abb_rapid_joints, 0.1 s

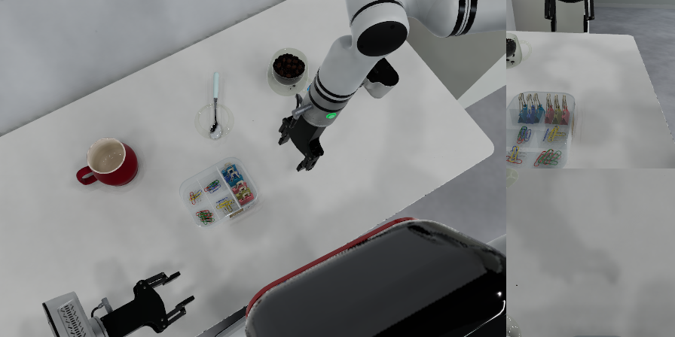R joints 48 73 -133 -100 80 73 151, 293 -156 150, 0 21 -98, -100 4 0, 54. L joints -11 -86 124 55 -127 -73 124, 207 150 97, -1 -84 -54, -100 1 0, 42. Camera 124 46 806, 27 -18 -95, -55 -83 0
T_ROB_R: MoveAbsJ [48.4,72.7,-132.6,-99.9,79.7,72.7,151.0], vmax, fine, tool0;
T_ROB_R: g_MoveTo 53.9;
T_ROB_L: MoveAbsJ [-10.9,-86.0,124.3,55.0,-127.4,-73.5,124.3], vmax, fine, tool0;
T_ROB_L: g_MoveTo 41.8;

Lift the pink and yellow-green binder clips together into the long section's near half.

Stop;
